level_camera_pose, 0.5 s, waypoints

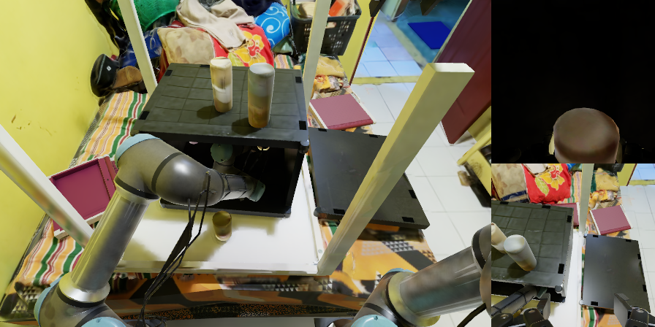R 230 156 417, 0 89 45, 100 -2 2, 73. L 94 830 813, 58 43 69, 78 -4 -63, 65. Camera 907, 1 79 62, 100 -1 0
R558539354500589545600498502073 L523708453558543569578496437065

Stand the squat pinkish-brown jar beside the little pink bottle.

R558539354501589545600498502073 L524708453558542569578496437025
